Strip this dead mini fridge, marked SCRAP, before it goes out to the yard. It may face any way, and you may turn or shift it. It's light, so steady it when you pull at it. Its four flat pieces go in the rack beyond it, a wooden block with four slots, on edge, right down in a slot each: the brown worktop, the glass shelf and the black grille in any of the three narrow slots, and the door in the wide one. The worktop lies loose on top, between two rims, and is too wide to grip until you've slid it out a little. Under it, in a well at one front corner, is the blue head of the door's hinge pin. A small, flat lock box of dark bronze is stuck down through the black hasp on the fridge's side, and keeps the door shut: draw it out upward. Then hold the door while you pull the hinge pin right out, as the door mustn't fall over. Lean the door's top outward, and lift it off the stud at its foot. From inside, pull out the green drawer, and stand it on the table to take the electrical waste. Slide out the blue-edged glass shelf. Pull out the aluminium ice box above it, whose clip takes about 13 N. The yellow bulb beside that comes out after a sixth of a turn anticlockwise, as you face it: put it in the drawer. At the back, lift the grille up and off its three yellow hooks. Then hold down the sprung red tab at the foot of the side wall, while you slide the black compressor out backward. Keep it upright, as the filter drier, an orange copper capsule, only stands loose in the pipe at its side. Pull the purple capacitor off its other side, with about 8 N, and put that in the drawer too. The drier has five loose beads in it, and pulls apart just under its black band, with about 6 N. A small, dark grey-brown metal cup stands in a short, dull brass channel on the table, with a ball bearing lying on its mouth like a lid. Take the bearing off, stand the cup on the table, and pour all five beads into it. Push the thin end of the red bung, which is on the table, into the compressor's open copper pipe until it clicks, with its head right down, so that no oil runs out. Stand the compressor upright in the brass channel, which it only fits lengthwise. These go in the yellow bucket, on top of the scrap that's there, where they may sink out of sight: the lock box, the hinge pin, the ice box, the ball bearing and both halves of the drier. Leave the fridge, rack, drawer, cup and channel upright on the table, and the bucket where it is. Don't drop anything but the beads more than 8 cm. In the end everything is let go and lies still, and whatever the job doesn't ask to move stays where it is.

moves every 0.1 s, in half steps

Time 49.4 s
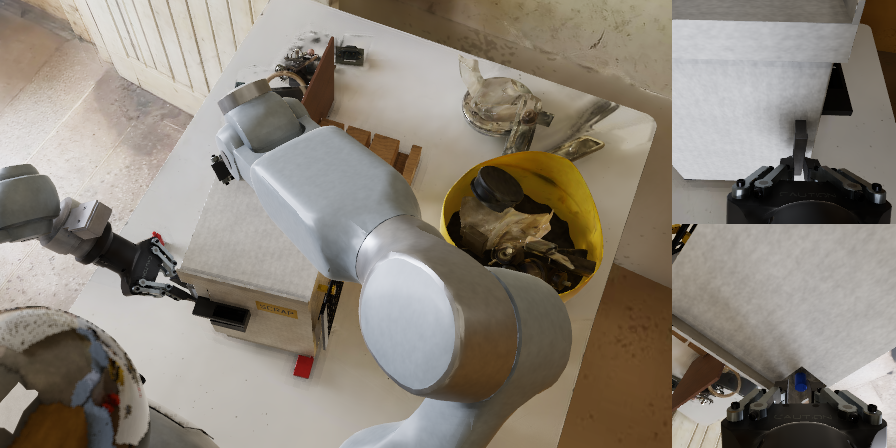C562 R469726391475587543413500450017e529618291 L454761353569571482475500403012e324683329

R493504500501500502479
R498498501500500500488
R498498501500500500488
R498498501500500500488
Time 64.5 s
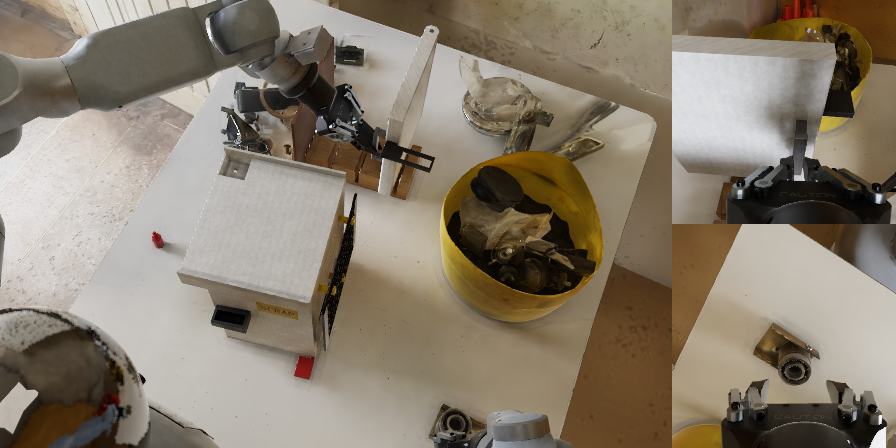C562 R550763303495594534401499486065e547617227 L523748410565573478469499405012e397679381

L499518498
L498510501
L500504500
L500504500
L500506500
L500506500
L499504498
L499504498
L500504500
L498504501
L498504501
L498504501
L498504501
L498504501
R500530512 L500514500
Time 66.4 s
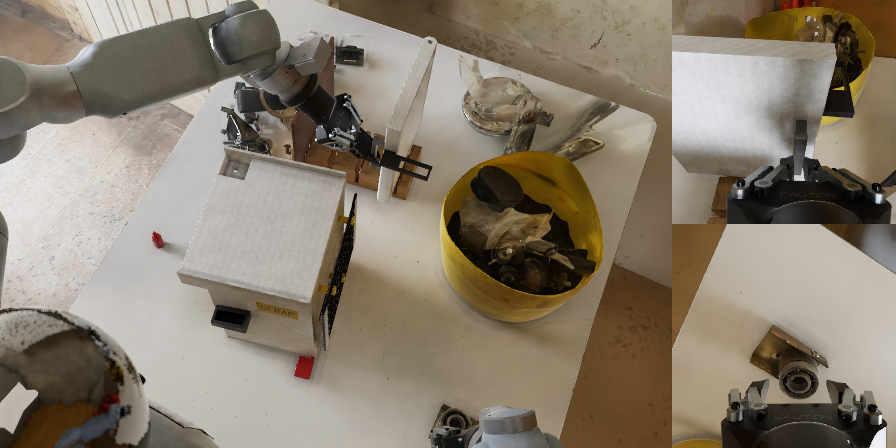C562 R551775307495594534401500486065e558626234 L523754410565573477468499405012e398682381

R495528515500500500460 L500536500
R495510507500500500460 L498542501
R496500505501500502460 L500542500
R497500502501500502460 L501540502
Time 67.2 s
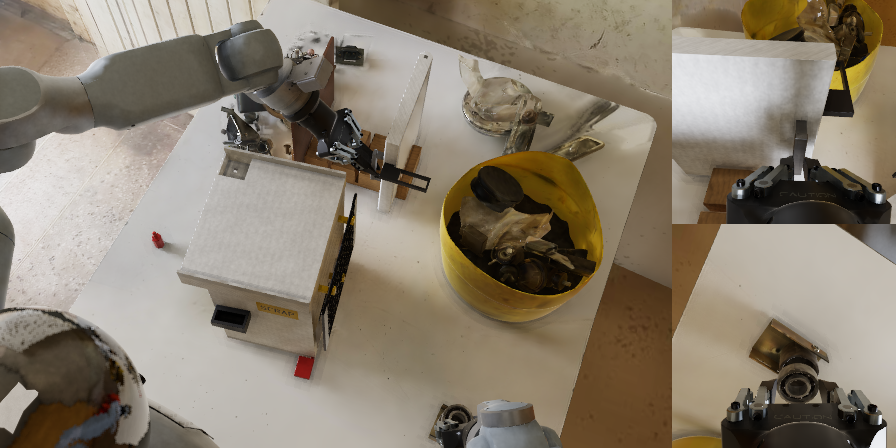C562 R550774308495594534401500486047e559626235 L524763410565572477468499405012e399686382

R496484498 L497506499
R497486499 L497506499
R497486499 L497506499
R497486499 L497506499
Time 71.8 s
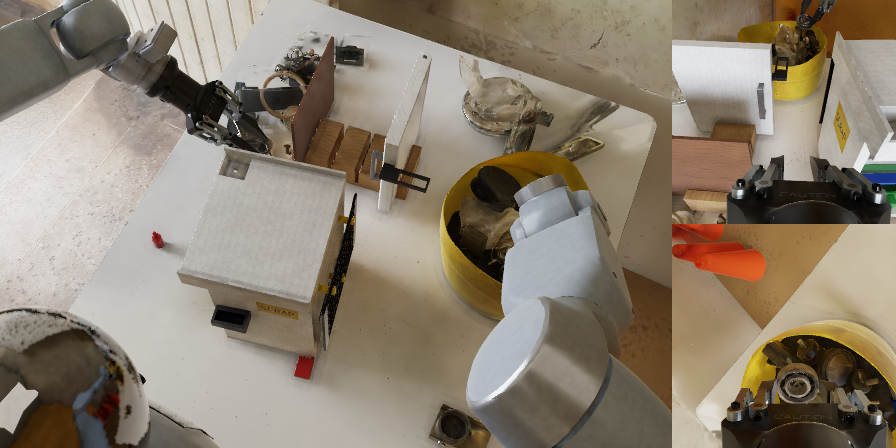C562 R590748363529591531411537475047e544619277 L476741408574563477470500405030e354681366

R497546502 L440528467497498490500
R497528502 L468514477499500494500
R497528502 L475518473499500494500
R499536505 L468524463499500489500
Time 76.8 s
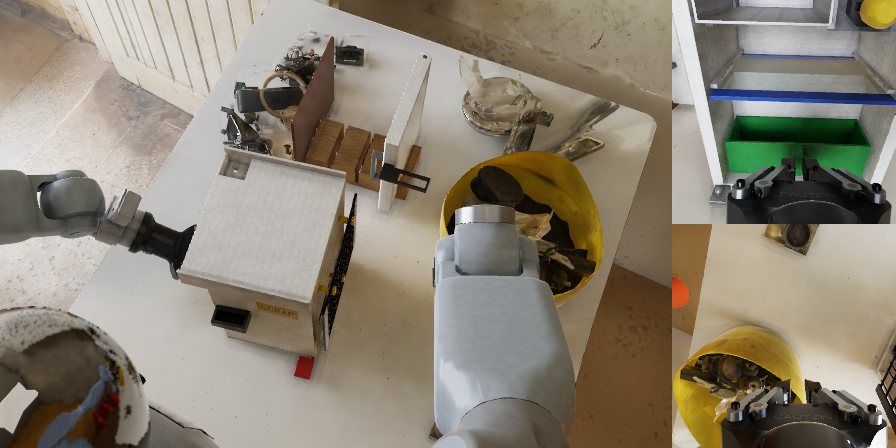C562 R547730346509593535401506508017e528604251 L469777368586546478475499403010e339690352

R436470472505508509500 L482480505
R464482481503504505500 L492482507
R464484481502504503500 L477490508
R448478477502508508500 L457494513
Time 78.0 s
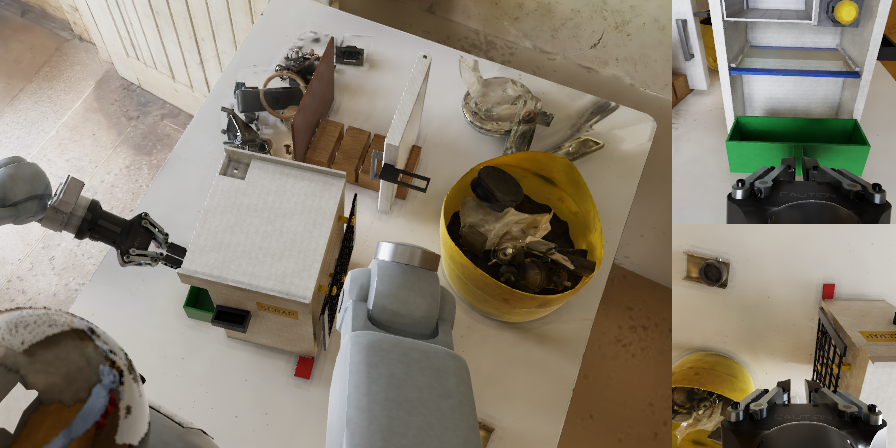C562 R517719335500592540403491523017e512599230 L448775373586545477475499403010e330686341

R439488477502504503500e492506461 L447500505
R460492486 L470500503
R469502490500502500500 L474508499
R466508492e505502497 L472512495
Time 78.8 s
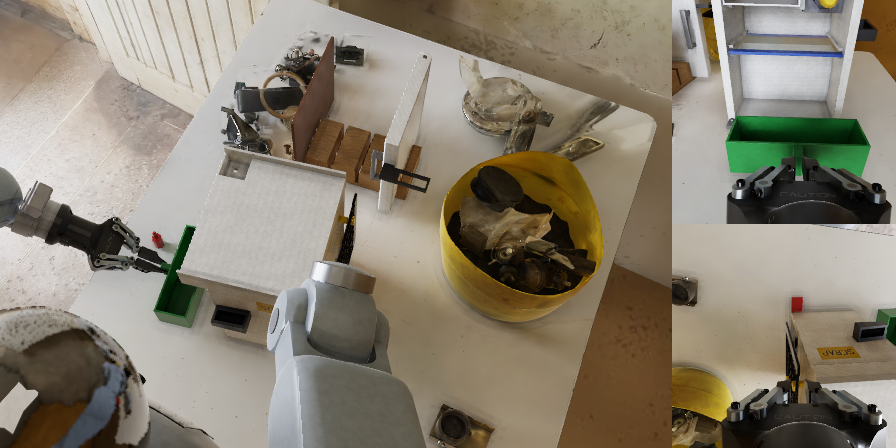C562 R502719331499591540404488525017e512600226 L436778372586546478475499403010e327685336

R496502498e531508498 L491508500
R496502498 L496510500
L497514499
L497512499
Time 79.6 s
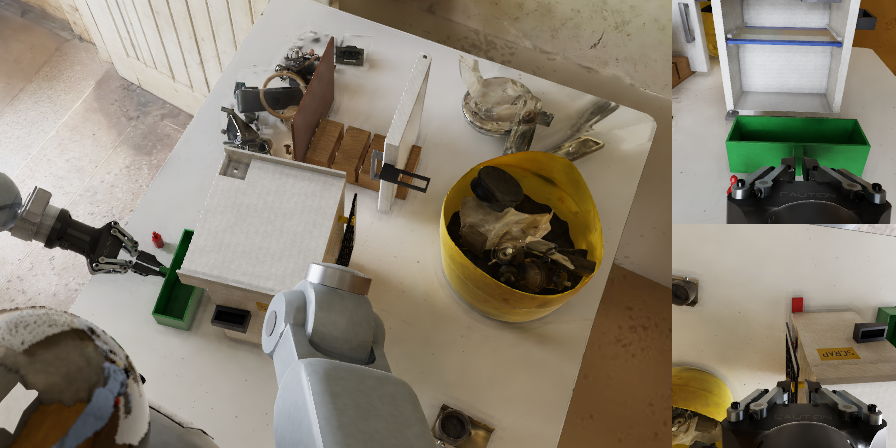C562 R502719331499592540404488525017e518602227 L435781372586545478475500403010e328685338

L497504499
L497504499
L497504499
L497504499
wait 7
R500528512 L497502499501500502521
R500554525500502500500 L497502499501500502521
R498548513 L500498500500500500517
R498536508e529504546 L503494501501500497505
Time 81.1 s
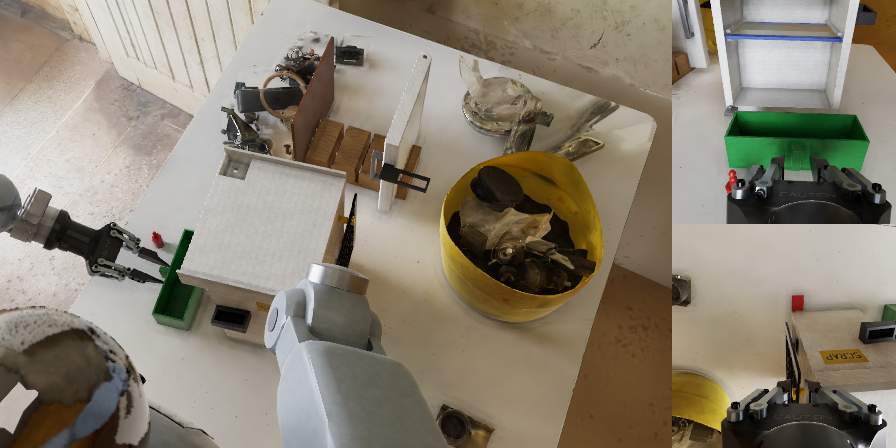C562 R502727335500591541404488526017e519601237 L435782372586546478475500403029e328685337

R499534514e536508546 L503494501
R495536512 L490468506503502501500
R497530511 L476442511506504503500
R499524510 L477434516508504502500
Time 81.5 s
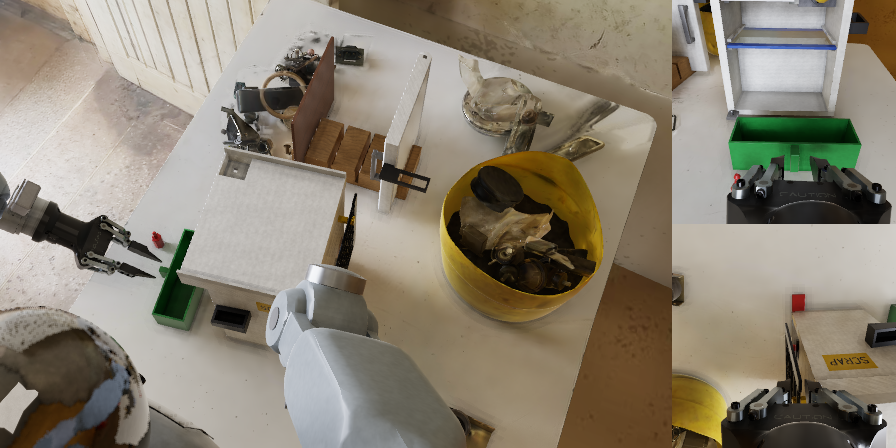C562 R502734337499592540404488526016e523601246 L431776373584549477474501404029e326684333

R500512507498500488483e496500537 L492462509516510507505
R499502505494500473484e474492543 L500484509524518514505
R494498506496498481492 L507486508527520515500
R496498505 L507486508527520515500
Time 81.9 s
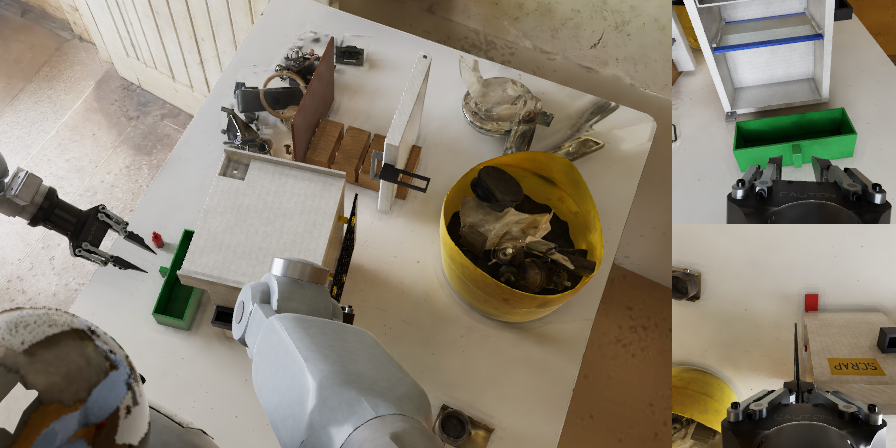C562 R502735337510592538403500526004e521601252 L429775375575562477462512408034e324683330

R498498504e530512504 L506488506525520516500
R498498504e540514505 L506488506525522516500
R498490504 L507488505525522516500
R498482504 L508488507526520517500
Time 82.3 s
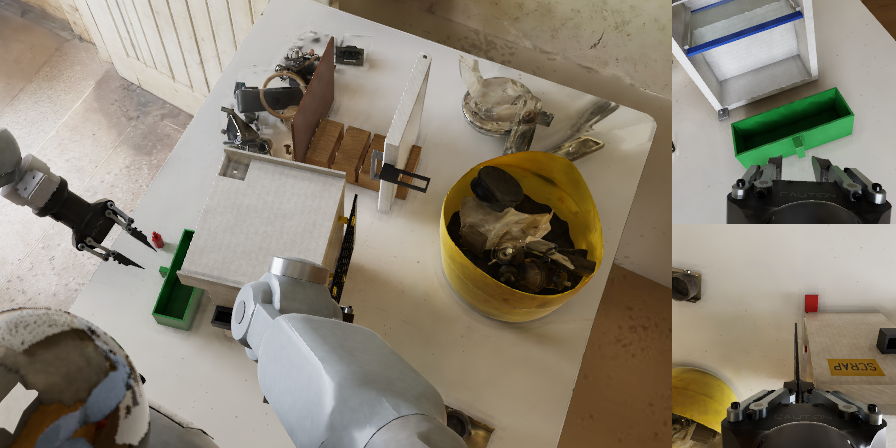C562 R502734337510592537403500526004e526603252 L428775376562575479447521418034e324684331

R499476505 L507490505526522517500
R500476507e521508484 L509488504525522516500
R506484506e527510487 L507490505525522516500
R511492503 L506490503525522516500
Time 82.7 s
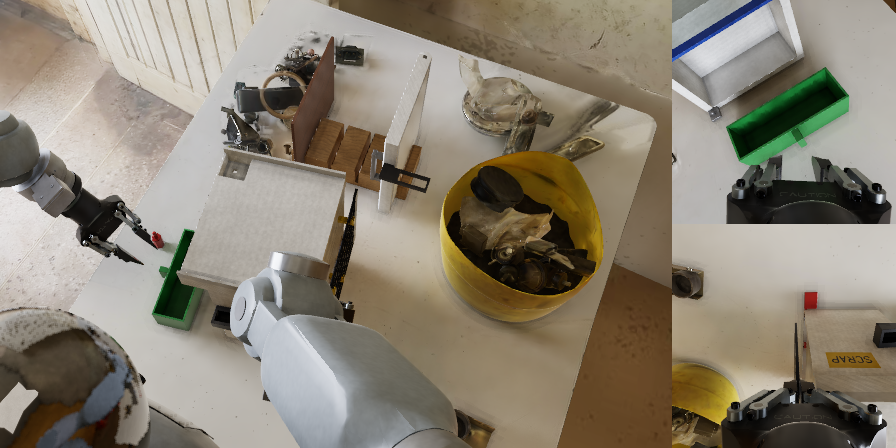C562 R502731337510592538403500526004e529604249 L428775378548586485432527432034e325684332

R524496498 L506490503524520514500
R535498494 L508490502520516511500
R533498493 L507490500514512508500
R523498496 L507490500510508506500
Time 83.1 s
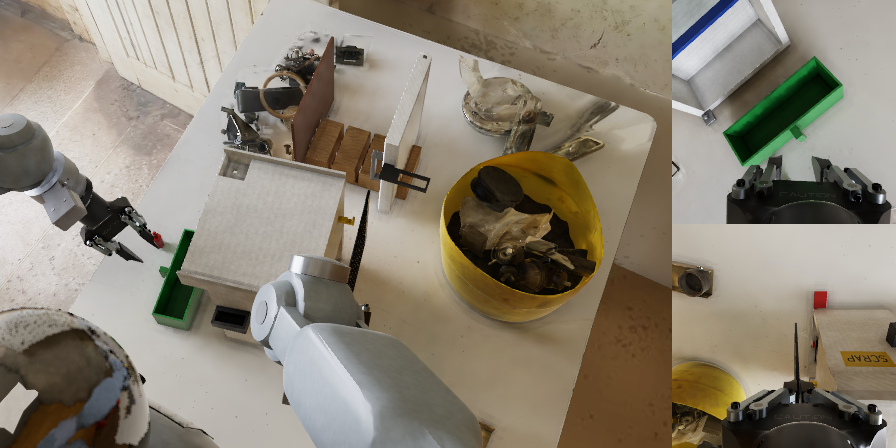C562 R507730336510592538403500525004e533605245 L428775378539592492424528442034e326684334

R513500499 L505492504515512510500
R506500499 L503492505522520515500
L506490506526522517500
R504498502 L506490503526522517500
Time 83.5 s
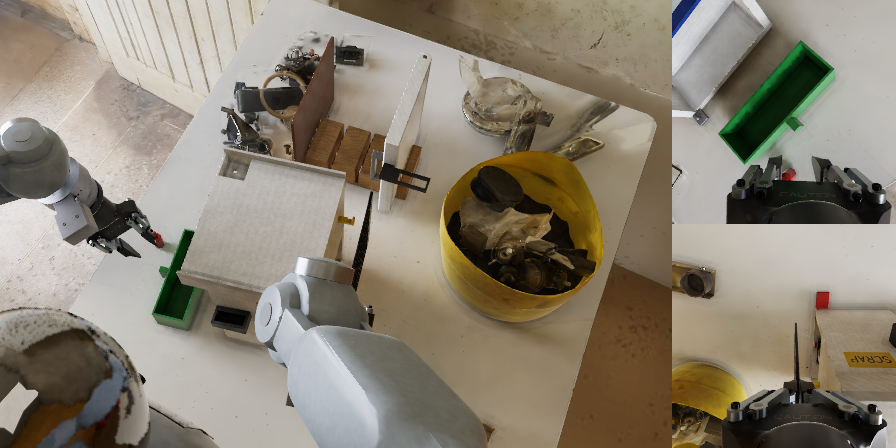C562 R508731336510592538403500525004e533606245 L427775380527596503414526456034e328685337

R504498502 L508490502525522516500
R504498502 L506492503524522518500
R504498502 L506492503524522518500
R504498502 L506492503525522516500
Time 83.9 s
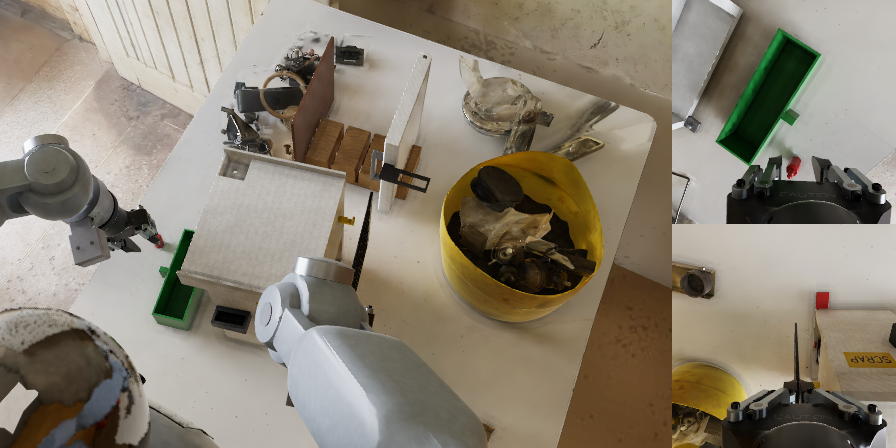C562 R508731336510592538403500525004e533606245 L427774382516597518405520475034e331685342

R504498502 L504494502526520517500
R504498502 L504494500524520518500
R504498502 L505496497522522518500e518516524
L503496501524522518500e518518524
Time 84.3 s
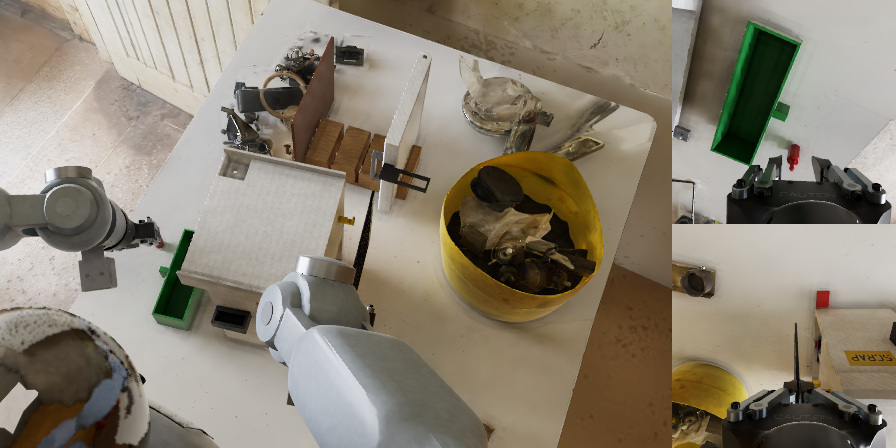C562 R508730336510592538403500526004e533606245 L427774384506594534401509491034e334687347

L506492503526522517500
L506496499523520517500
L501498495510512510500
L503498494
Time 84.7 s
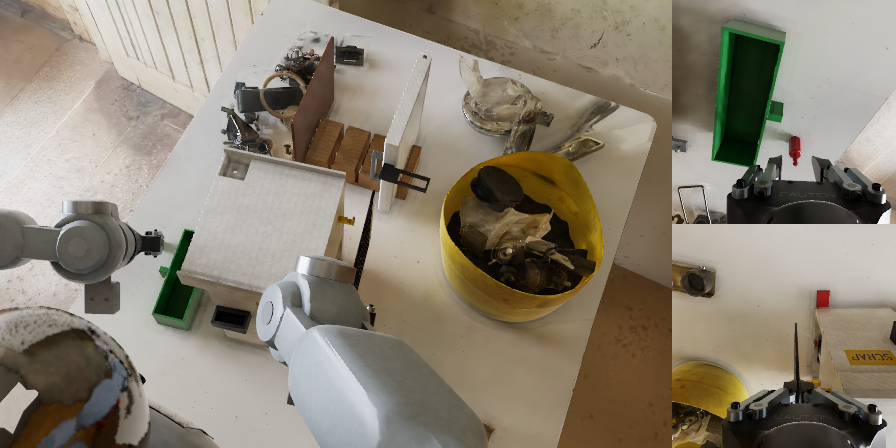C562 R508730336510592538403500526004e533606245 L427774384501589545400500503034e338688351

L500496500
L501494502
L501494502
L501494502
L501494502
L501494502
L501496502
hold
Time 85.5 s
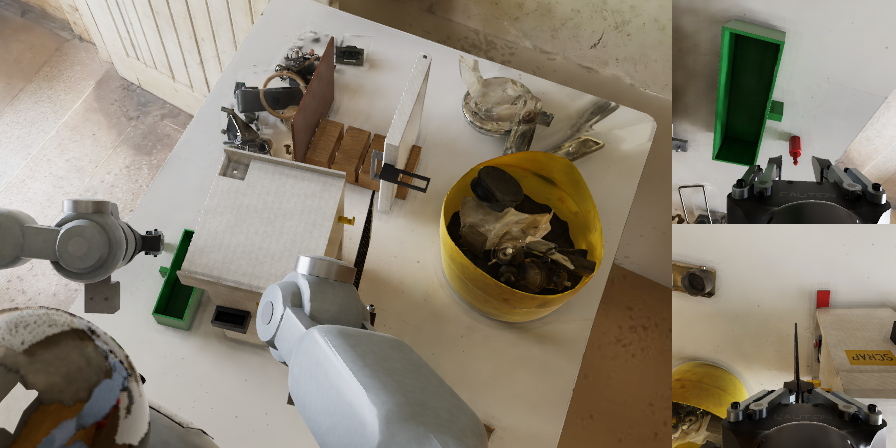C562 R508730336510592538403500526004e533606244 L427773384501589545400500503034e338689351

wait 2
R513474506 L500520509503500501500
R524448514 L500542521
R532432523 L500556521500498500500
R521456516 L498536517
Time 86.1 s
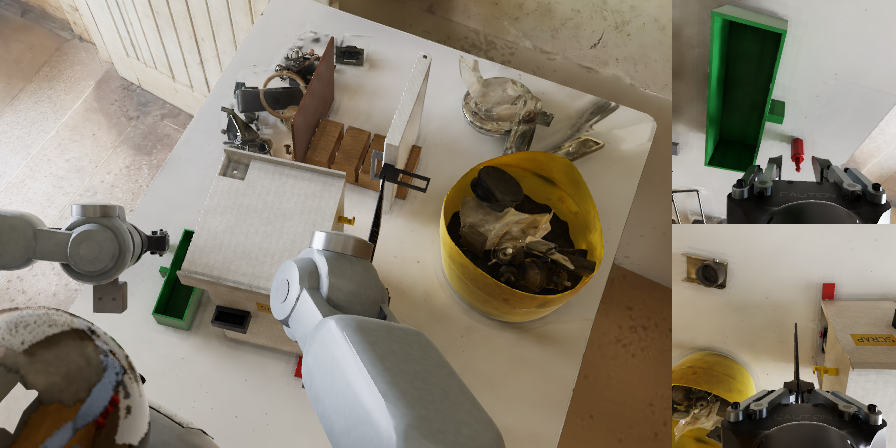C562 R512721338510592538403500525004e534606238 L428780388501588547400500503034e339690353

R518456520 L499526510
R522446522 L501524511
R528432533503504501497e514508488 L500528512
R517456522e516510496 L500520507
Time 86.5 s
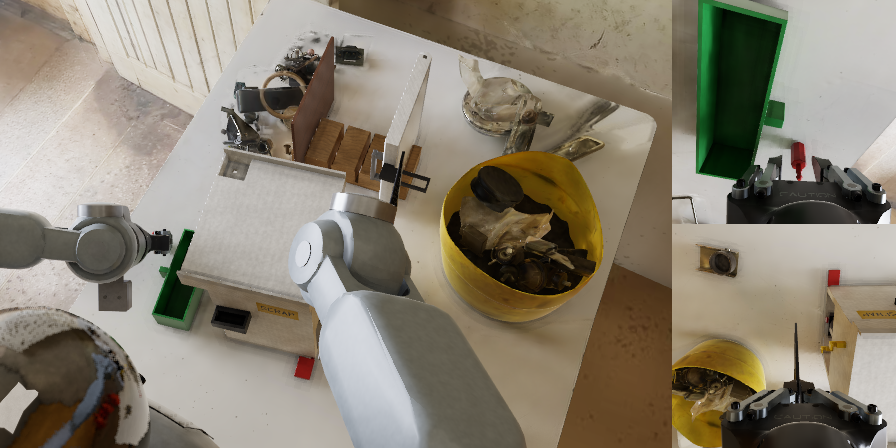C562 R517711342511592537404501527004e535607236 L428785390501588547400500502034e340691354

R507456528 L498510501500500500466
R508448530 L500504500500500500466
R515434542 L499504498500500500478
R508458530 L499502498500500500485
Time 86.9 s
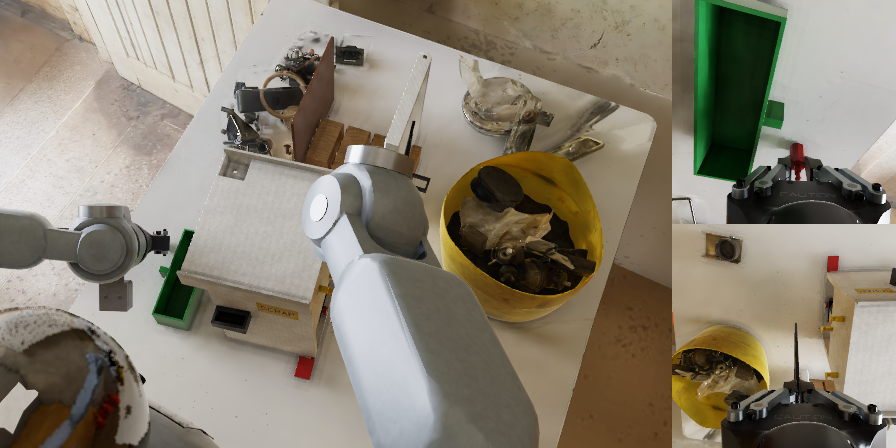C562 R520701348511592537404500527004e535607237 L428785391501588547400500503017e341691354

R504462535503502501497e511504524 L499502498500500500485
R501456543e512504537 L499504498500500500485
R501444555
R498462538
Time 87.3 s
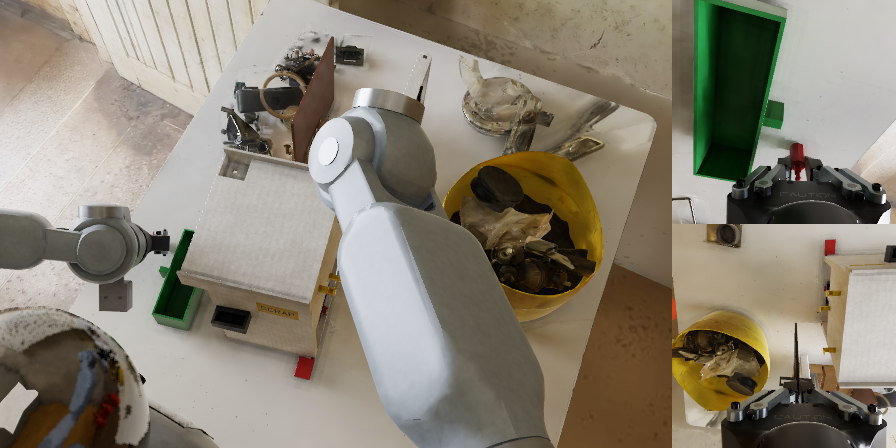C562 R522693356511592538404500528004e536607243 L428785391501588547400500503017e340691354

R496470541500502500497 L499478498e498486501
R492470555e531520563 L499454498e493480495
R489462569 L503440501
R486476545 L503464501
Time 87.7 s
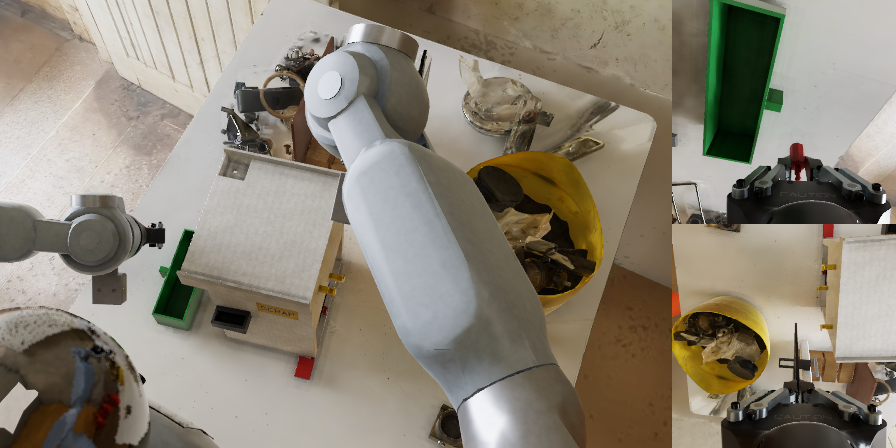C562 R522687365513592537404501530004e540610254 L428777390501588547400500502017e339688353

R484486548502500503497 L504474484494496494490
R484490560 L502476462486490492490
R482490573501502502497 L506468462485488490490
R486494547 L506478478492494493490
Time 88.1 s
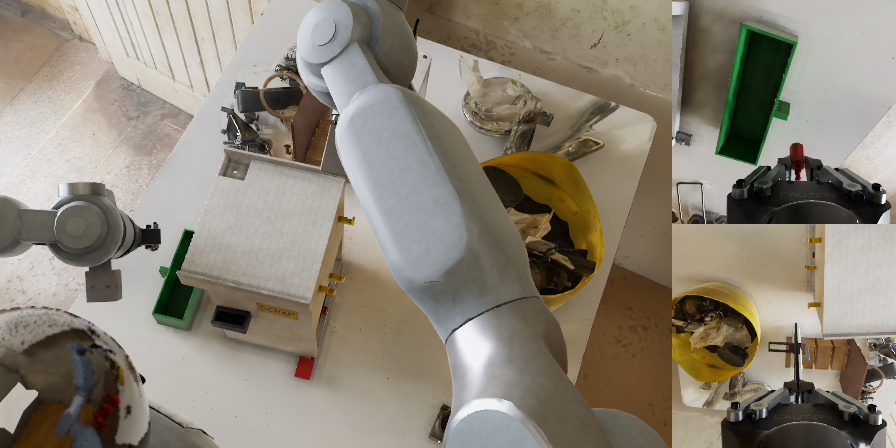C562 R519685377512592537405500531004e540612265 L428772384503592539400505496017e337687350

R484506544 L507484475492494491490
R480518558e505528566 L507486457484490488490
R474526568500502500497e507536581 L510480453484488488490
R481516543 L508486474492492493490
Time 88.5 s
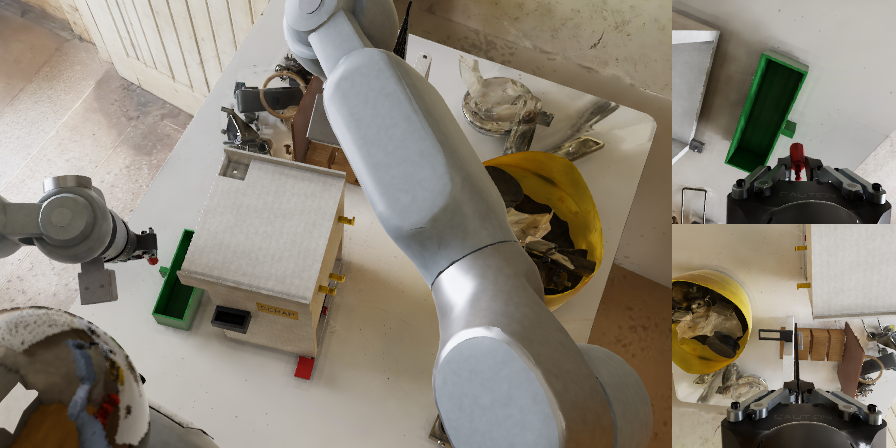C562 R517689387513592537405501532004e539617277 L430770376508595530401511488017e334686347

R481524536 L510490469489492493490
R485536546 L514488455484488488490
R476552551499500503497e504542564 L517484453484488488490
R484532532e514540545 L511488471491494492490
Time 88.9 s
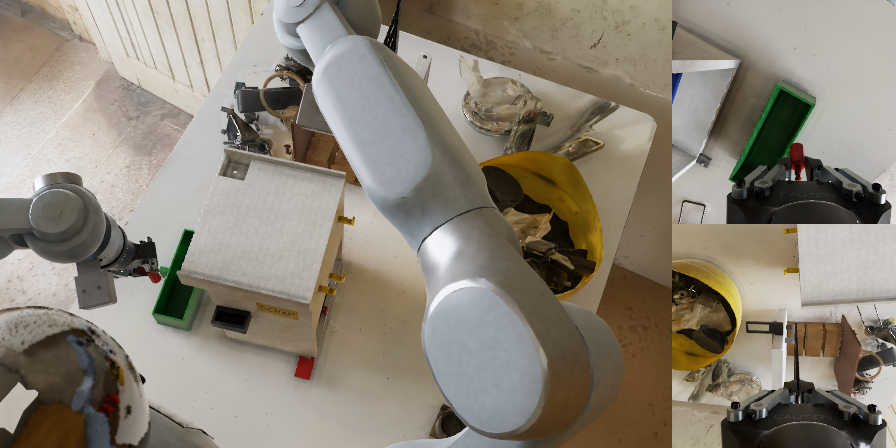C562 R515696396514592537406501533004e539621286 L432768367512597520403516480017e333685346

R484538528 L514490471491492492490
R485548534501502502497 L518490455485488490490
R483564535 L522488450484488488490
R491542521e510538533 L514492469491494492490
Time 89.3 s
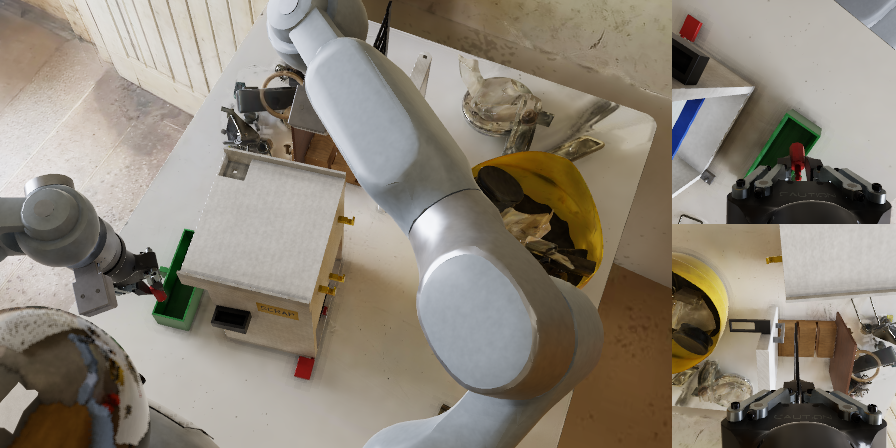C562 R512705402514592537406501533004e539627294 L435766358518598511407520471017e332685344

R498546517e518544531 L515492470491494492490
R490556522 L523492455484488488490
R488570523499502503497 L525492451483488487490
R489546513 L515494470489494493490
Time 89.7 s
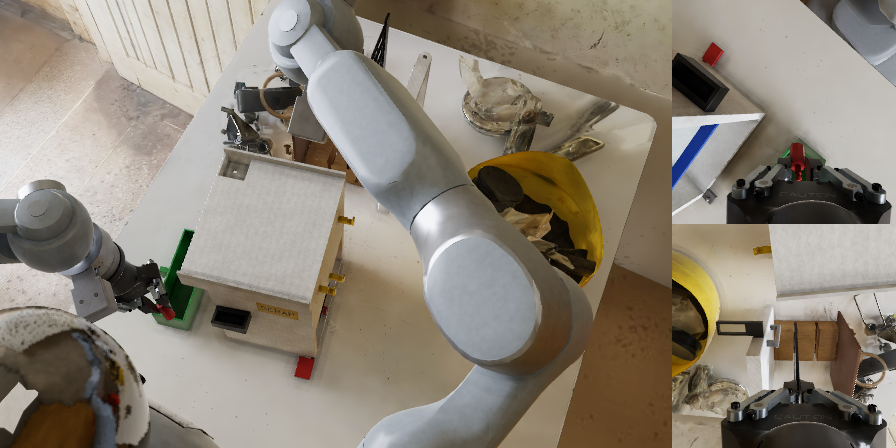C562 R511716406514592537406500534004e541635300 L440764350525597503410524462017e331685342

R498550508e512538521 L516496468490492494490
R501562513e517548525 L528496456485488490490
R494578510 L531498445481488488490
R491570505 L535498445479486487490
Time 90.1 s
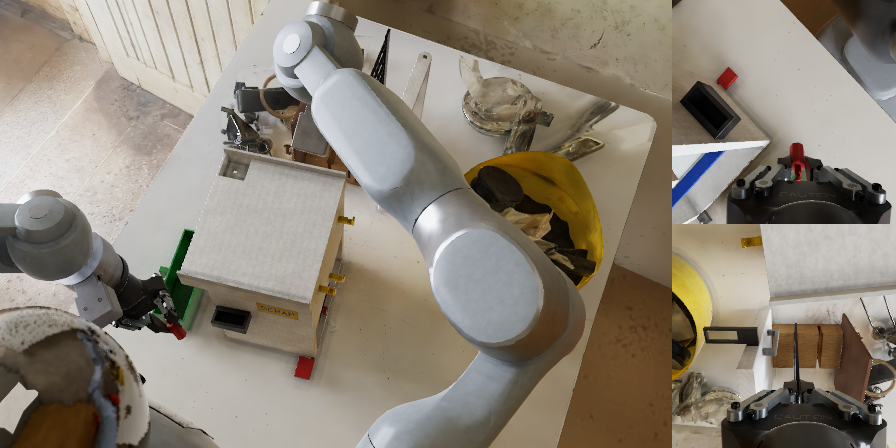C562 R512728409514592538406500535004e543642304 L445763340532594494416526452017e331685342

R493568500 L540500440478486485490
R497556495 L531502453482490489490
R497530495e511528507 L532504452482490489490
R496510498e512524505 L545504449479486487490
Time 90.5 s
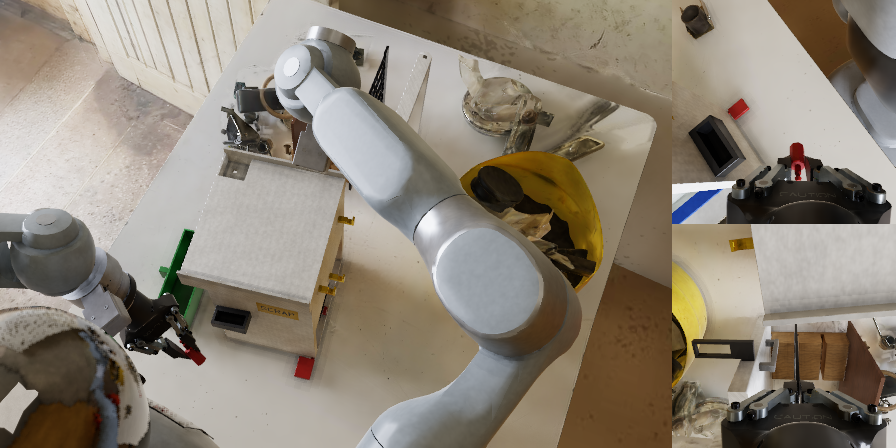C562 R512737409515592537406501535004e544647306 L454763330543589484424526440017e332686343

R493500500 L534506455481488490490
R493498500 L536508459482488489490
R496498500 L547510453479486487490
R496498500 L537510460482490489490
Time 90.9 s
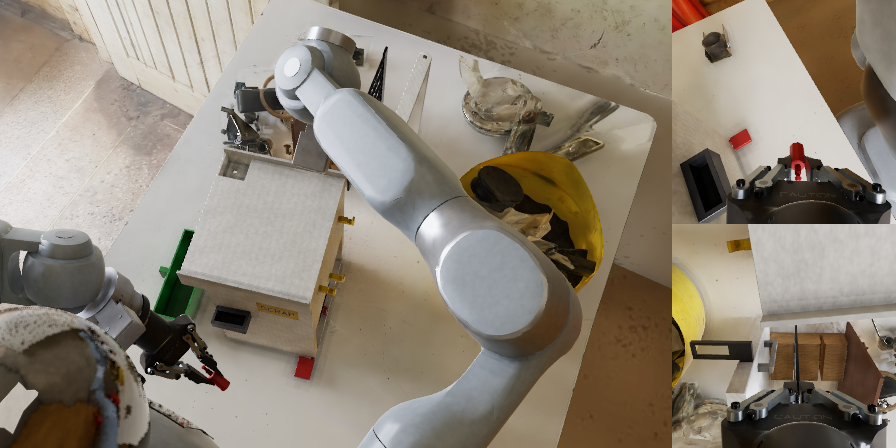C562 R512737409514592537406501535004e545648306 L463765321552582477433523430017e334688347

R496498500 L540512466482490489490
R496498500e510520501 L553514460479486487490
R496498500e513522502 L541514467481488490490
R495502499 L543514471481490490490
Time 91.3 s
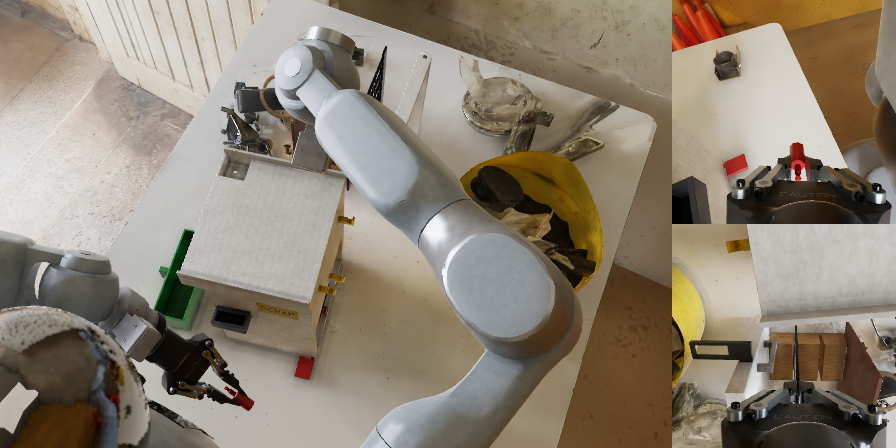C562 R512737409514592537406500535004e546651306 L472767315562573472442519421017e339692352

L556518473479486487490
L546518476482488489490
L546522480482488489490
L558522481479486487490
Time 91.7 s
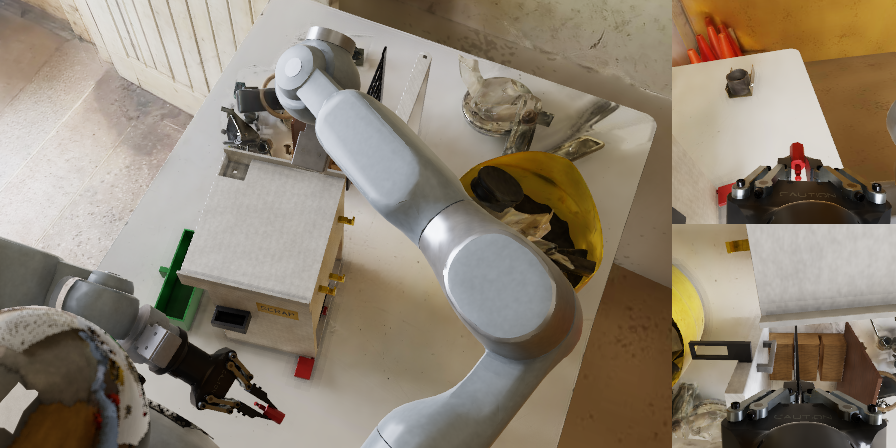C562 R512737409514592537406500535004e546651306 L484770310571562469451512414017e345700357

L547524482481490490490
Re505514501 L551526489482490489490e531556510
Re506514503 L560528491480486489490e536566507
L557526495482486489490
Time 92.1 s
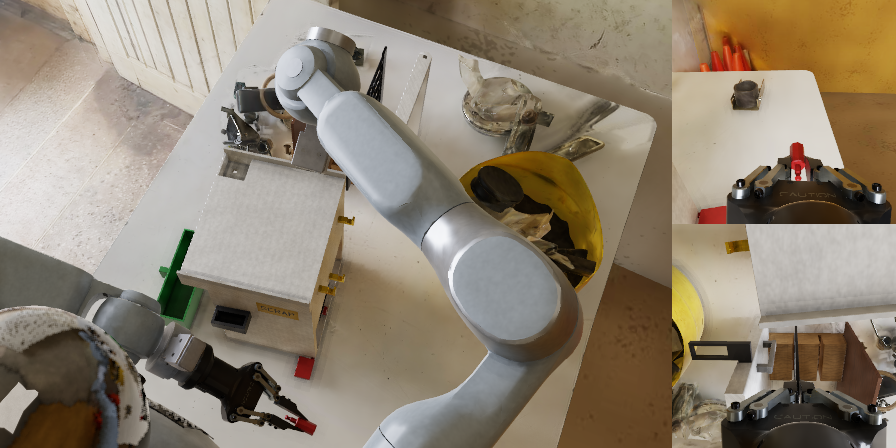C562 R512737409514592537406500535004e547653306 L495774307579551467460503409017e352711360

L537534500490492494490
L519538501494496497490
L510536501
L509530500497498499490
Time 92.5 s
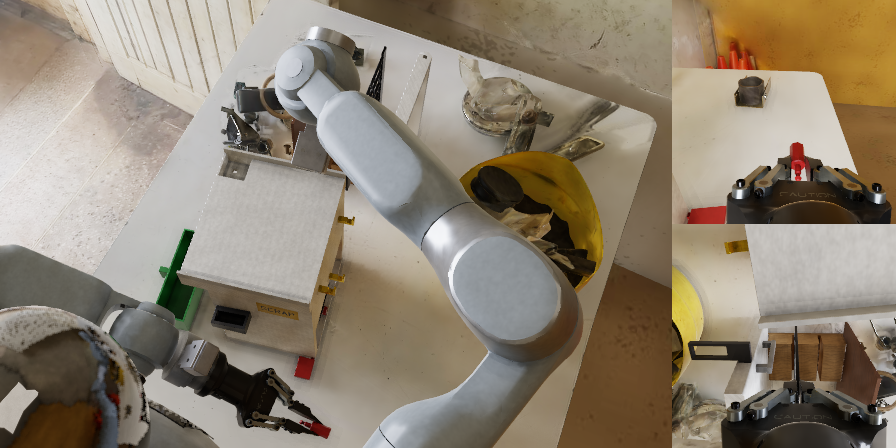C562 R511737409514592537406500535004e547653306 L499780307582548467462500407017e356717360

L509520500
L503520501
L500518500
L499518498
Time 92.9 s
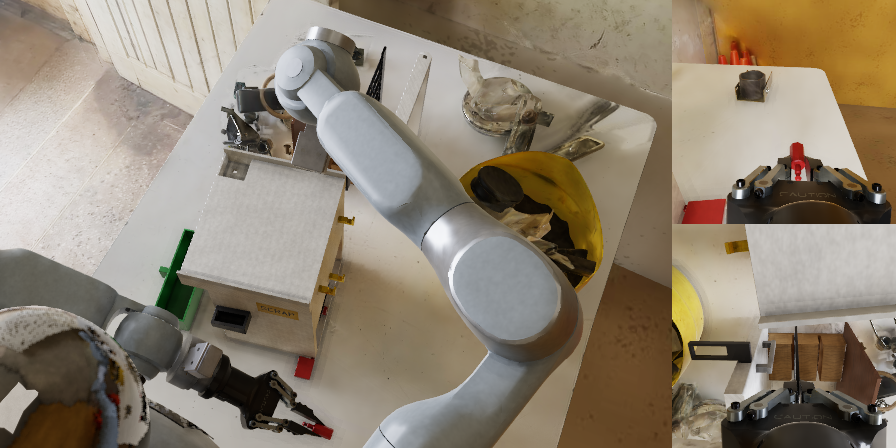C562 R511737409514592537406500535004e547653306 L500784307582547467463500407017e357719360

L501516497
L502516499
L500514500e498512492
L500508500e496510493
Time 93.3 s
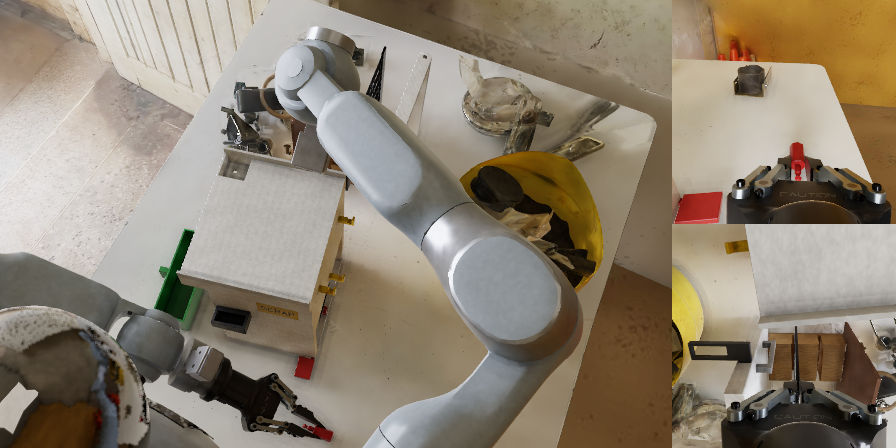C562 R511737409514592537406500535004e547653306 L500787307582547467463500407017e358720359

hold
hold
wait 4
R503512501 L502500499500500500514
R504524500502502499497 L500500500500500500509
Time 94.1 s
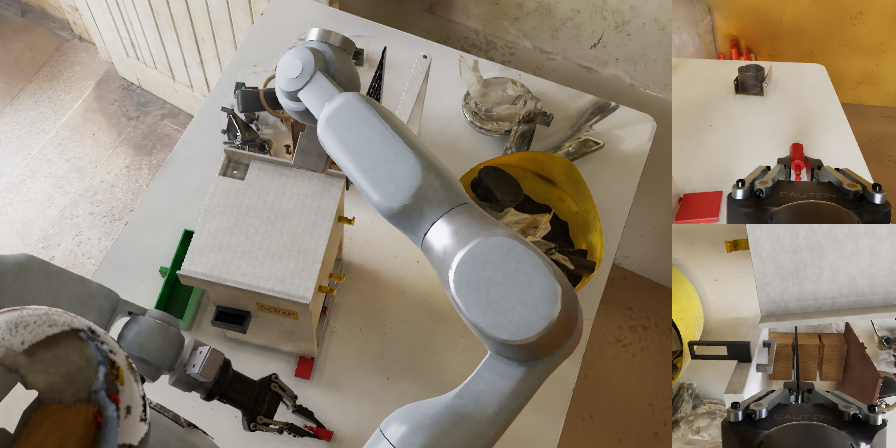C562 R512738409514592538406500535004e548653307 L500787307582547467463500407021e358720359

R503532498 L500500500500500500507
R502534496
R505542497 L495486503
R503550498 L490474503
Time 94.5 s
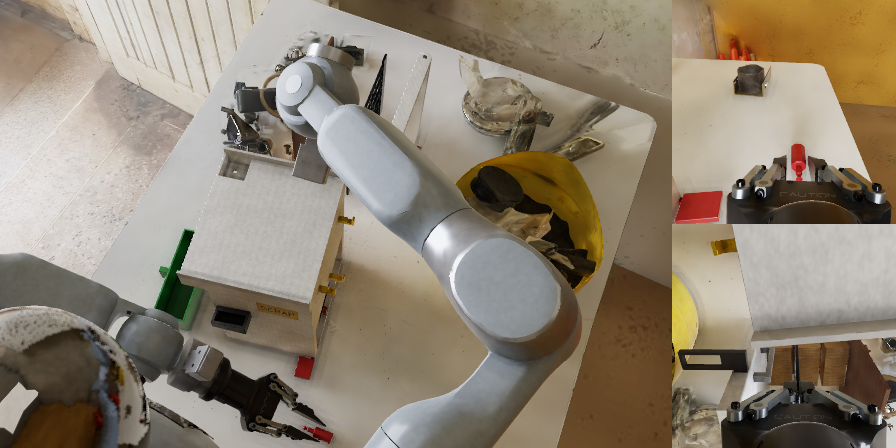C562 R512744410514591538406500535004e548656307 L499786307582548467463500407025e356719359

R502548496 L478454510
R500540496e507528505 L466442513
R499526498e506524503 L471450514
R496512498 L460464511500500496511
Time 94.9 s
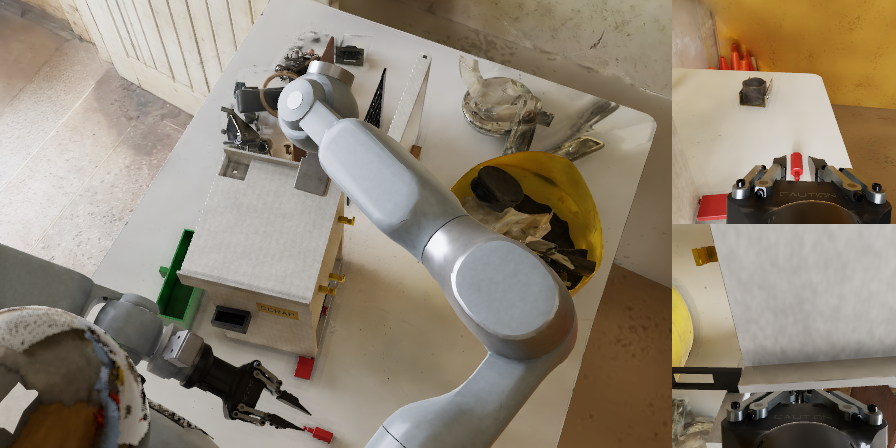C562 R512751409514592537406500535004e549661309 L493776310582547467463500407027e349711356

L443470514500498493511
L434476517501498495508
L456484507
L457484513501500495500
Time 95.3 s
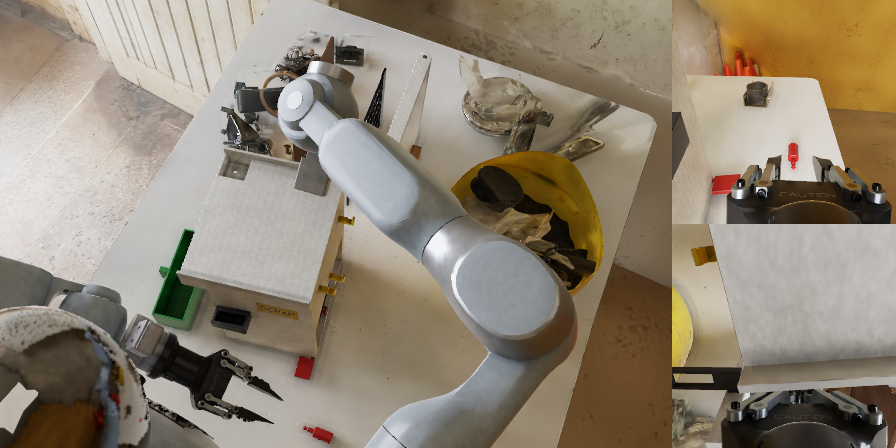C562 R512751409514592537406500535004e549661309 L482771313584544468463503407036e338700349

Re506514499 L444476518504500491500
Re506516499 L433480524503498494500
L457484513
L461482520501498495500
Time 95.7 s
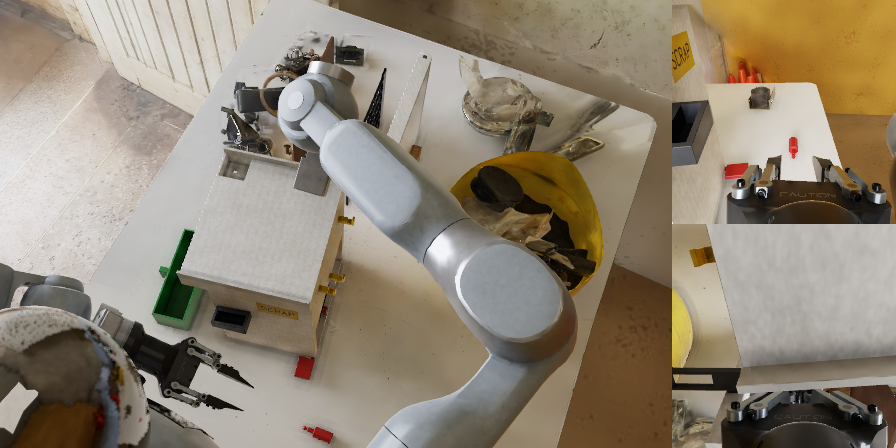C562 R512751409514592537407500536004e550663309 L472767316586540469463506407036e330689340

L451472528503498489500
L441478538503498489500
L459488526503498494500
L463486532503496494500
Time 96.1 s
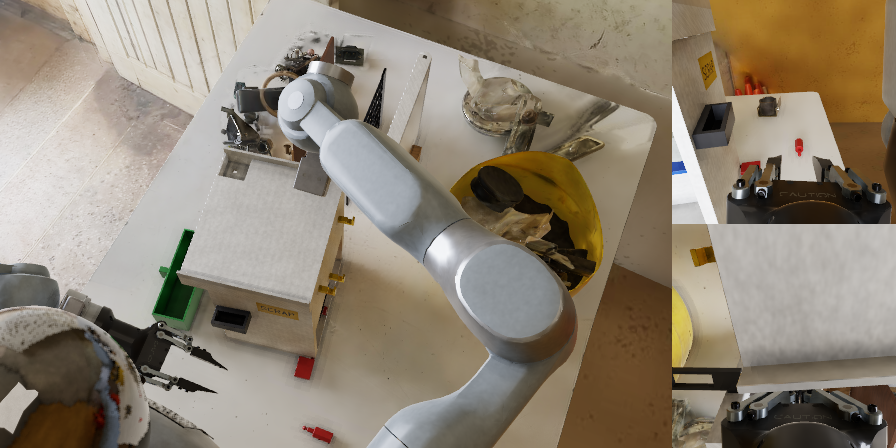C562 R512751409514592537407500536004e550663309 L463762322589534470465511407036e325681332

L458472540504498486500
Re506512499 L452472553505498485500
Re506512499 L467482539504498491500
L476480543504496491500
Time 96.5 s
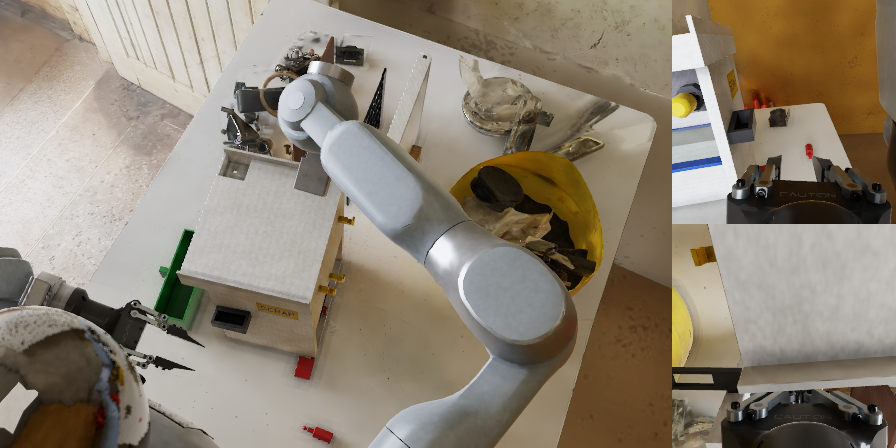C562 R512751409514592538407500536004e550665309 L455757329592526471466516407036e323676327

L477468552505498485500e501486497
L470466565507498484500e502488499
L479480544506498490500
L487480546505498488500
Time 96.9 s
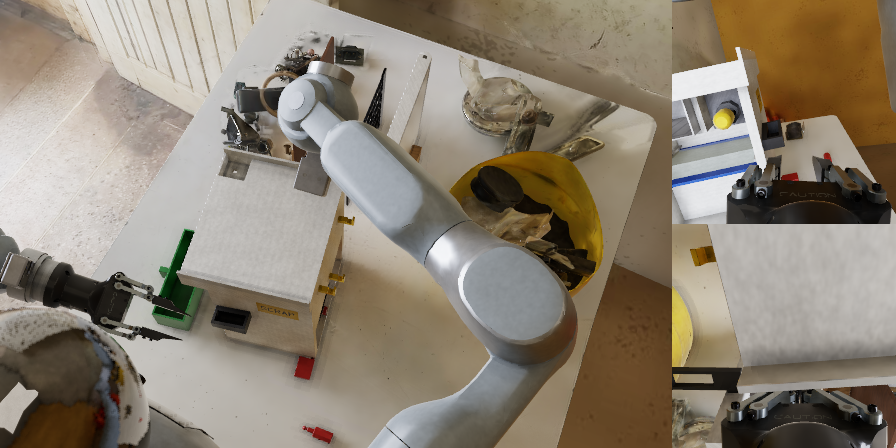C562 R512751409514592538407500536004e550665309 L451751339594518473469523408036e323675326

L492466555504498484500
L492466567507496484500
L493480543503498489500
L498482538501498490500
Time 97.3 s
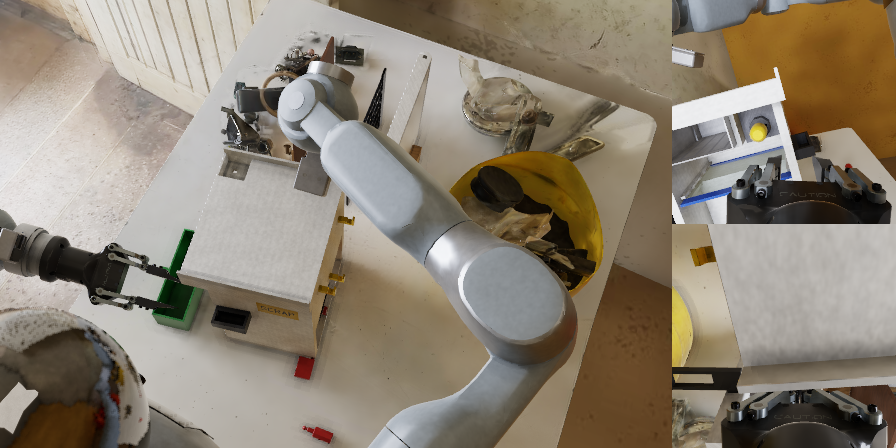C562 R512751409514592538407500536004e550665309 L450744349596510474472529408036e322682324

L503482537503498489500
L502484531503498489500
L500488525500498493500
L500490521500498496500
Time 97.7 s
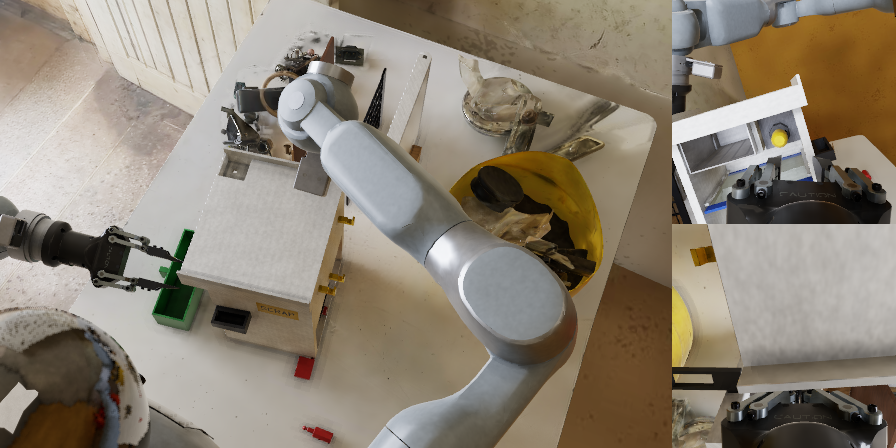C562 R512751409514592538407500536004e550665309 L450741355597504475475532409036e322688324

L501488518501500495500
L501490513
L501494513500498496500
L502492515501498495500
